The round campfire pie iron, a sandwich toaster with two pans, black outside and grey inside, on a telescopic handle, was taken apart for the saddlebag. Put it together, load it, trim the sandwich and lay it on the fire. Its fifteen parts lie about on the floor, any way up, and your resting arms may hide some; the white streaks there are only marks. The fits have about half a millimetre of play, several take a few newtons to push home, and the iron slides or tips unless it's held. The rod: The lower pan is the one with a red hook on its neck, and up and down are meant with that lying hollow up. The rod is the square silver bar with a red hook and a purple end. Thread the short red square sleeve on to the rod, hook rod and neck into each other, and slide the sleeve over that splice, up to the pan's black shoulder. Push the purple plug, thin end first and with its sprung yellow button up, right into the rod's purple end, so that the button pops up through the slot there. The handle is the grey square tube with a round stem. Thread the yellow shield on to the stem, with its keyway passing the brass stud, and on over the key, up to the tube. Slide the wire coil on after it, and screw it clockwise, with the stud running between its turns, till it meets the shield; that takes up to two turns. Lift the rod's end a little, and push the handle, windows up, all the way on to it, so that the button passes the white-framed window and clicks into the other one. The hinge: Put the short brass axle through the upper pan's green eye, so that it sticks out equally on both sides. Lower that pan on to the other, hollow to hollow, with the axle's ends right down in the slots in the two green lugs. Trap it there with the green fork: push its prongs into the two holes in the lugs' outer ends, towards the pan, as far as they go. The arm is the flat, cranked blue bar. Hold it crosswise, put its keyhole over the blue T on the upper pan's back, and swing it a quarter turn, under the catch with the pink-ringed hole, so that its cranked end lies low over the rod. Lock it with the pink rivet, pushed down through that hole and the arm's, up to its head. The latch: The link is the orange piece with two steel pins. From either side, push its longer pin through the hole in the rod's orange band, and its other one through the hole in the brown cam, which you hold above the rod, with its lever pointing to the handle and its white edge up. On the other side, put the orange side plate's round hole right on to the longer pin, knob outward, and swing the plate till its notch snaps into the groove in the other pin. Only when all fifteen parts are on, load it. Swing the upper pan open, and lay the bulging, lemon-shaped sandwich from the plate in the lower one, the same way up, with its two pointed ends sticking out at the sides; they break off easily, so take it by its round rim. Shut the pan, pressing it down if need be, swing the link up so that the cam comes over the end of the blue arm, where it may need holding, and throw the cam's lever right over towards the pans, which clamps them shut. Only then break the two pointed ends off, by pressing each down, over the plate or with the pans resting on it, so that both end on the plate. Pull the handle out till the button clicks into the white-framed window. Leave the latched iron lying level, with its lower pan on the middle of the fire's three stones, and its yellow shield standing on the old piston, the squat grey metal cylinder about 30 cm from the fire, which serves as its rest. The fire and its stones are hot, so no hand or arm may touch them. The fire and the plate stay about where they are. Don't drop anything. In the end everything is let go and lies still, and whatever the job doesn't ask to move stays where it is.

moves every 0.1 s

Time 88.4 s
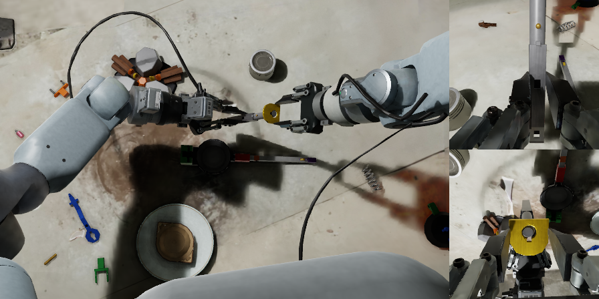C578 R529748322446584512495511401039e601600310 L517767324592539502497511401015e421680259

R498504501
R498504501
R499503501
hold
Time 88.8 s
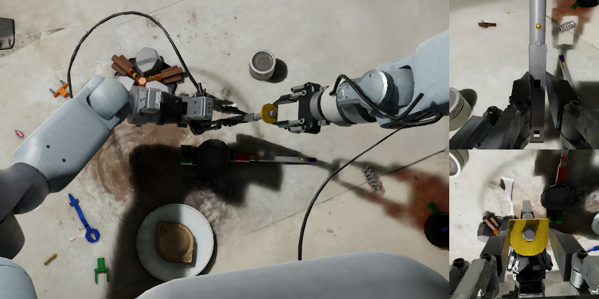C578 R528749322446584512495511401039e601601310 L517767324592539502497511401015e421680259

hold
hold
R497505501
R494510501
R492512501
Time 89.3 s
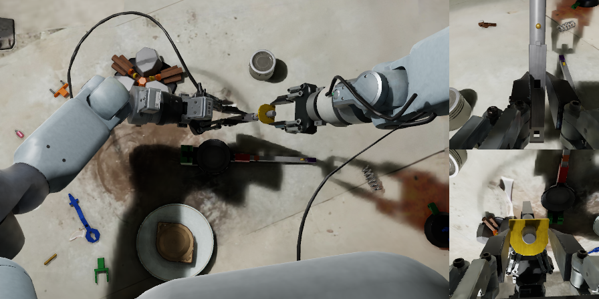C578 R526752322446583512495511401039e599604311 L517767324592539502497511401015e421680259

R493511502
R496507501
R496506501
R496507501
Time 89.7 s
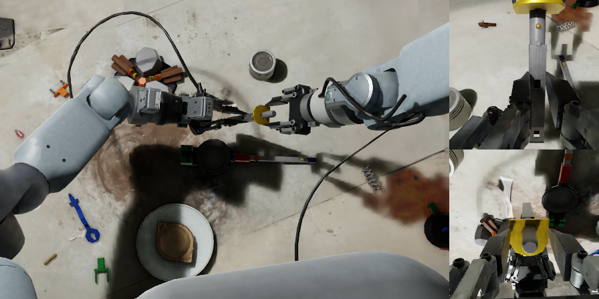C578 R524755323446584512495511401039e597607313 L517767324592539502497511401015e421680259

R497506501
R497505501
R497505501
R497505500
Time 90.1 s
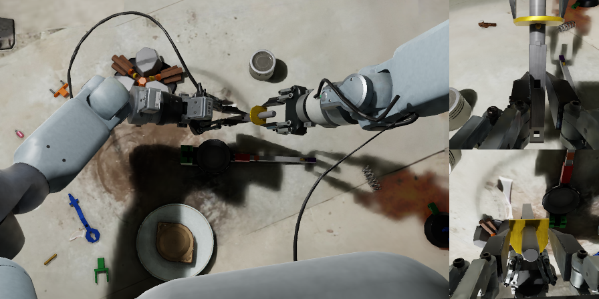C578 R523757323446584512495511401039e595609313 L517767324592539502497511401015e421680259

R497505501
R498503500
hold
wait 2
R499502500
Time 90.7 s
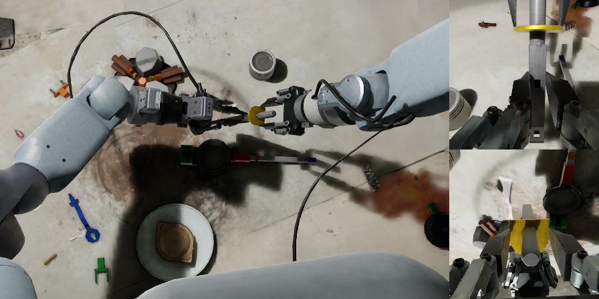C578 R522758323446584512495511401039e595610314 L517767324592539502497511401015e421680259

R498504500
R497504500
R497504500499500500490
R498504501
